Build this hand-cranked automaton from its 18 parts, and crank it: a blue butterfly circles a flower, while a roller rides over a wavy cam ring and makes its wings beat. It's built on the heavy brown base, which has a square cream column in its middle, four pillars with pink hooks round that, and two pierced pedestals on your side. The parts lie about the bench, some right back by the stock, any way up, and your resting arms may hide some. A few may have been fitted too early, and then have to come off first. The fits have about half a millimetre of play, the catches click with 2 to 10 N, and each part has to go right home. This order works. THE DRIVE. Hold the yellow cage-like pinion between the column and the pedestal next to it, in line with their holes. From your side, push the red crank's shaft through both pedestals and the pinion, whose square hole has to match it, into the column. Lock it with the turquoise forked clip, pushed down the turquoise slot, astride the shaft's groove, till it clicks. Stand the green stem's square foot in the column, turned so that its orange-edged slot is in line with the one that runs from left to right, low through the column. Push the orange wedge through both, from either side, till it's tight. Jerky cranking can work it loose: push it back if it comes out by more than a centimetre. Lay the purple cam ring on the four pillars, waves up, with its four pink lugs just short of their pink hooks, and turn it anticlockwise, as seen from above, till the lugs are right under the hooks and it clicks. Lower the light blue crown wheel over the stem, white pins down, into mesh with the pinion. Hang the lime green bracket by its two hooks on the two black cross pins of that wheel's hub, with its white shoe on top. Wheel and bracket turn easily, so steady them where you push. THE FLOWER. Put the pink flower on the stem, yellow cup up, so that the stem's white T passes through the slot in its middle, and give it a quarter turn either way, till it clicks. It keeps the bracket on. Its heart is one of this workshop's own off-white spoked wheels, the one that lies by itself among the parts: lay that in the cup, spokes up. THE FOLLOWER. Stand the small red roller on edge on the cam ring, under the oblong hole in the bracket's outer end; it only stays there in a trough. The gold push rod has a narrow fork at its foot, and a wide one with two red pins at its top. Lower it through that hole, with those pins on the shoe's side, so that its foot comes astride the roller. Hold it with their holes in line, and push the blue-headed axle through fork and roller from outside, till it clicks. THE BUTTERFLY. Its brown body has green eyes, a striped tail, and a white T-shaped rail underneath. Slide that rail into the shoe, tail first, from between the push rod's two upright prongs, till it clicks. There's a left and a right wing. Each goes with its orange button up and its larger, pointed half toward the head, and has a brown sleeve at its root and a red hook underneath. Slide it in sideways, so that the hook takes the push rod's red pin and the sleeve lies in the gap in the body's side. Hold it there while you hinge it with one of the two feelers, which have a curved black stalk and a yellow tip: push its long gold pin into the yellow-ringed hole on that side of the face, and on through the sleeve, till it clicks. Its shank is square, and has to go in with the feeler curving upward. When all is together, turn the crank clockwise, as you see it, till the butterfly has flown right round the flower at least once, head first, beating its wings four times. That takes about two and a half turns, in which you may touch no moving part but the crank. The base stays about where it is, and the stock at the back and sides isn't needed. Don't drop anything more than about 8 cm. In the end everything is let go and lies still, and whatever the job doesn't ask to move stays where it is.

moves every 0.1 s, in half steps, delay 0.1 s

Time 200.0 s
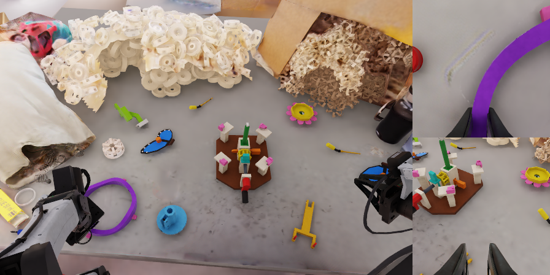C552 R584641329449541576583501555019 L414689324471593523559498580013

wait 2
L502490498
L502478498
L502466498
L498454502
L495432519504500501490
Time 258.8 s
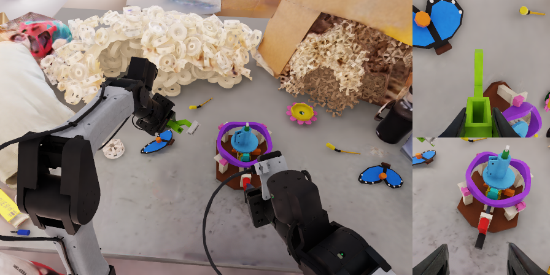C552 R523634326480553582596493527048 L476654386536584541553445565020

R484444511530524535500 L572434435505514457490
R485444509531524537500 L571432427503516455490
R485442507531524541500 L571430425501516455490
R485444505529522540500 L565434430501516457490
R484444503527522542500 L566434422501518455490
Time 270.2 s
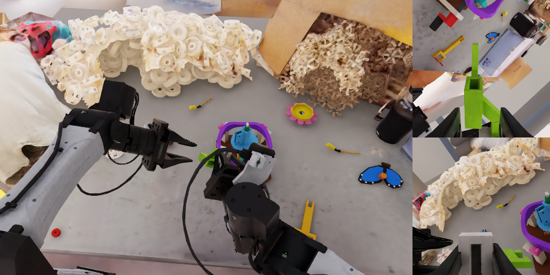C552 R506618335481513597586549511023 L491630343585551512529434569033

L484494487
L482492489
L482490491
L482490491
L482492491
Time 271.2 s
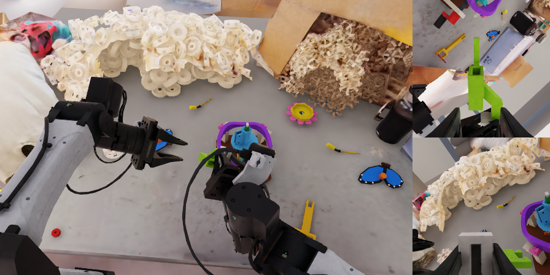C552 R506618335481513597586549511023 L487627342585551512530434569033

L497502494
L497502496
hold
hold
hold
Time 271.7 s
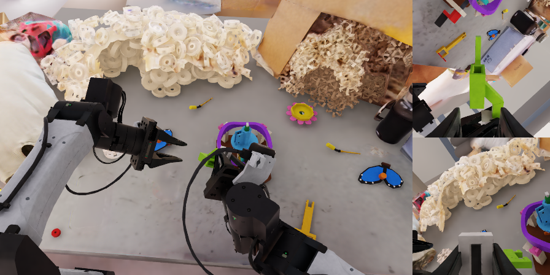C552 R506618335481513597586549511023 L486627341585551511530434569033

hold
L493504505514502500500
L486506513529504501500
L483510517543506501500
L483506519553508501500
L483498519561510502500
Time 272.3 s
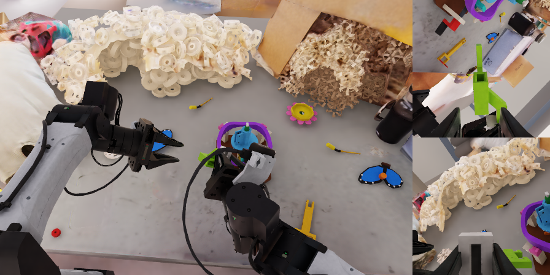C552 R506618335481513597586549511023 L484630343585550516531427561033

L481494521563510504500
L481494521566510505500
L481494521564510508500
L481494521564510508500
L481492521566510509500
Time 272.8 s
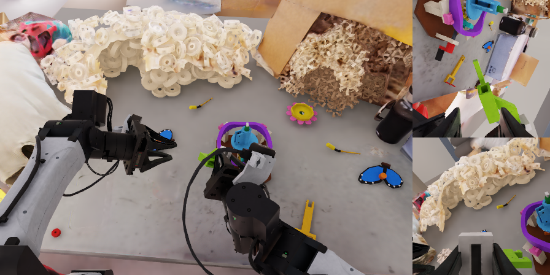C552 R506618335481513597586549511023 L479630346585545527535413534033

L481494519567510511500
L481492519567510511500
L481490519567510513500
L481490519567510513500
R486488523494496487490 L481490517565508515500
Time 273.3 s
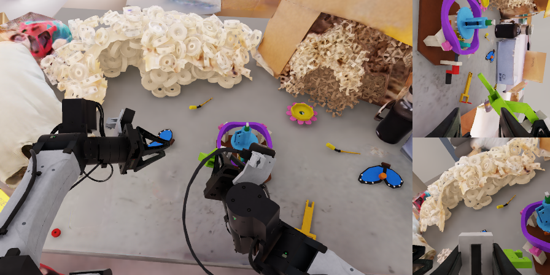C552 R506618335481512597586549511023 L475632348584540537542409503033

R469478546488494476490 L482490515563508516500
R466482548486492474490 L486486513553506513500
R460504553478488463490 L486486513553506513500
R461526555468486455490 L486488513553506515500
R467532548471486460490 L488490510547506512500
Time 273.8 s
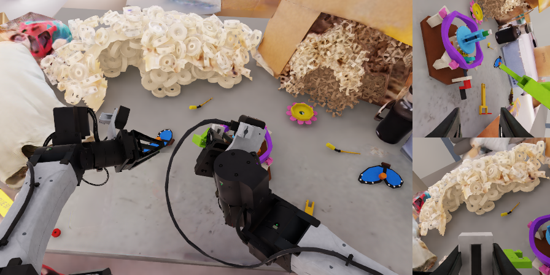C552 R500609345481518596591541510023 L472632350583535544548415478033

R468536552469484459490 L486488511549506514500
R469544556464482455490 L483488509554506517500
R473540545469486463490 L487488506545504515500
R476548549465482461490 L487486506547504516500
R482558548459480458490 L485486509552504518500
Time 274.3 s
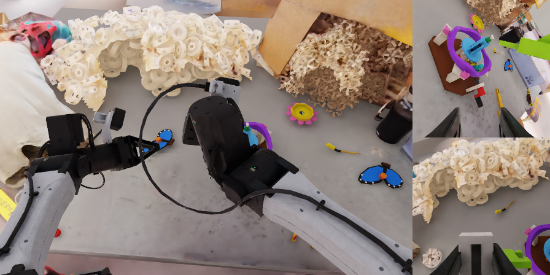C552 R494607357480534592596526512023 L469633350581531549553425460033

R485560567454480457490 L481490507558504521500
R487570569450478458490 L481490507561504524500
R497592557444474457490 L481486507563504526500
R504602548440472459490 L481484507565504528500
R511602531443474465490 L479484506563504528500
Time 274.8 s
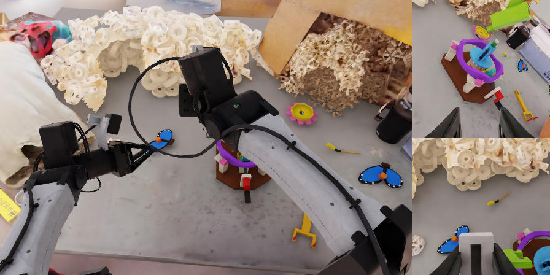C552 R492610375481556581598510516023 L465634350579526556560445441033

R513600514448478470490 L481484505564504530500
R512590496456480477490 L480484503564502532500
R509578490463484482490 L482486501562502532500
R509570492467486485490 L482486501562502532500
R510566496469488487490 L480484501562502532500
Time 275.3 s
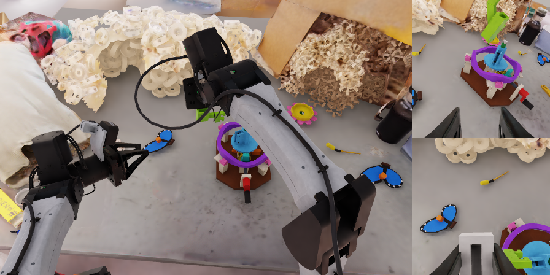C552 R494618379481571568597504523023 L462635349576520562565475429033

R510568498469488487490 L486484502547502525500
R512570498470490489490 L494482503536500518500
R513570496470490489490 L499480504524500512500
R513570494470490489490 L500486502517500507500
R511576492470492489490 L500488502513500506500
